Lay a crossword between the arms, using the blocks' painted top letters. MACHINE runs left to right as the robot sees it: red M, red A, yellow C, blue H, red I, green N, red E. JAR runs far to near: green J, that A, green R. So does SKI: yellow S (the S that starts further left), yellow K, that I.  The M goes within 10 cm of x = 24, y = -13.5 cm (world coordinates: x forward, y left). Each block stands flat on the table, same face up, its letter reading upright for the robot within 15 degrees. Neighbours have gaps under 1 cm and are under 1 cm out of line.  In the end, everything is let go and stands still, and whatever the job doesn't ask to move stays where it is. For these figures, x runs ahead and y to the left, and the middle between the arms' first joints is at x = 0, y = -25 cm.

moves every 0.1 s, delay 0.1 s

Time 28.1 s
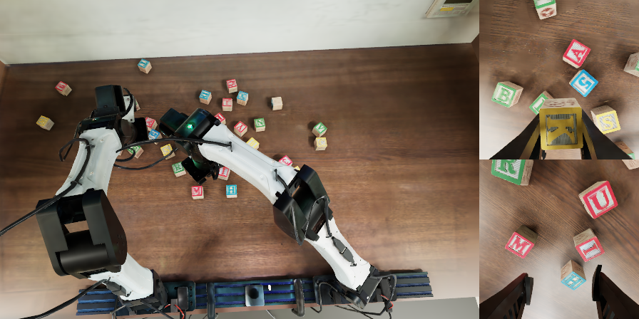C569 R480703321501600500572499570056 L426702345490591540597500522030

R517487512503475503500 L516503459501482502490
R515486510503475503500 L513503462502482502490
R513486510503475503500 L511504465502482502490
R508494506502477502500 L504510474501483500490
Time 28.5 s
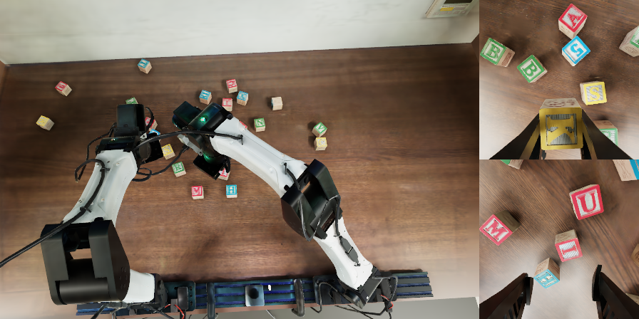C569 R486704325501600501551499586056 L435702333483591539593501537030

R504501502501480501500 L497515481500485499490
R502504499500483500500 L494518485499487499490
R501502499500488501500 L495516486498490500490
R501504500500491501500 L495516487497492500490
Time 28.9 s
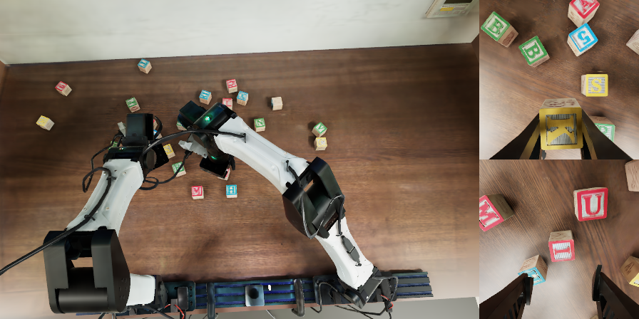C569 R487706326501600500536499593056 L435705331481590538588498548030

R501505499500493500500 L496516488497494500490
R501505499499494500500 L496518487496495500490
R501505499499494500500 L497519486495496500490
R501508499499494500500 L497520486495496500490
